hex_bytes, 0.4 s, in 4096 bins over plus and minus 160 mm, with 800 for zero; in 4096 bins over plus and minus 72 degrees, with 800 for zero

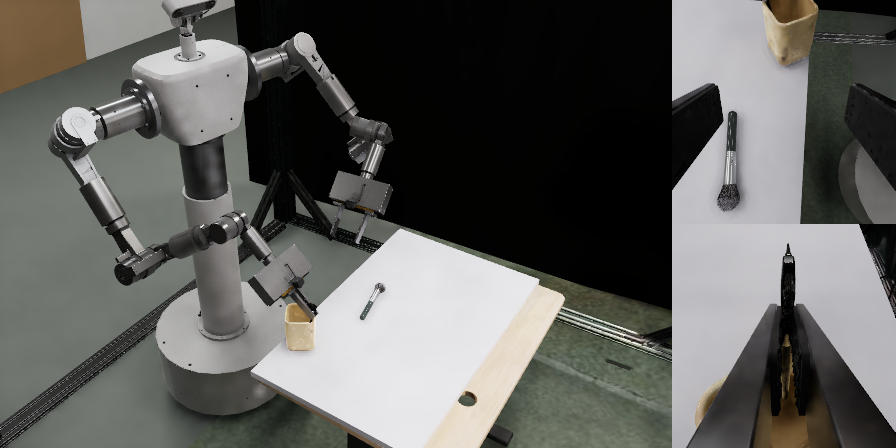R -64 1194 1325, 63 65 -43, -59 3 -81, 4. L 27 1103 1555, -34 70 -62, -88 0 48, 70. Base. Camera 1326, 0 56 83, 100 0 0

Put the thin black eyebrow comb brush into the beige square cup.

7E67F58188018047FDFFF800800800800800800412800800800
